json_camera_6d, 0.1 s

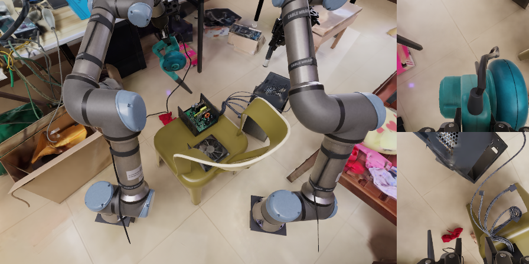R 335 -389 909, -29 54 79, 14 84 -52, 30. L -147 -451 998, 16 31 94, 16 93 -34, 29. Camera 1225, 1 -52 -85
{"right": {"position": [0.335, -0.389, 0.909], "rotation": [0.946, 0.043, 0.322, 0.138, 0.844, -0.519], "gripper": 0.030}, "left": {"position": [-0.147, -0.451, 0.998], "rotation": [0.974, -0.205, -0.095, 0.162, 0.928, -0.336], "gripper": 0.029}}

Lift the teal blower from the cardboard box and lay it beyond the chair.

{"right": {"position": [0.335, -0.389, 0.909], "rotation": [0.946, 0.042, 0.322, 0.139, 0.844, -0.519], "gripper": 0.030}, "left": {"position": [-0.060, -0.448, 1.086], "rotation": [0.893, -0.444, -0.076, 0.388, 0.843, -0.372], "gripper": 0.000}}
